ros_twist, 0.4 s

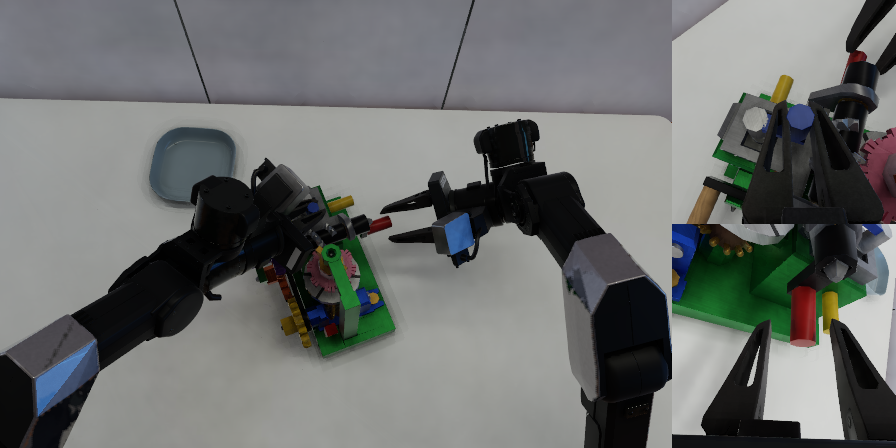R 392 -68 111, -6 91 -41, 74 31 60, 38. L 388 43 157, 60 -63 -50, -72 -69 0, 15. Camera 71 4 894, 38 1 -93, 3 -100 0

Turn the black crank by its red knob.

right_twist: {linear: {x: 0.001, y: -0.027, z: 0.013}, angular: {x: 0.00, y: 0.00, z: 0.00}}
right_gripper: {position: 0.039}
left_twist: {linear: {x: 0.000, y: 0.000, z: 0.000}, angular: {x: 0.00, y: 0.00, z: 0.00}}
left_gripper: {position: 0.010}
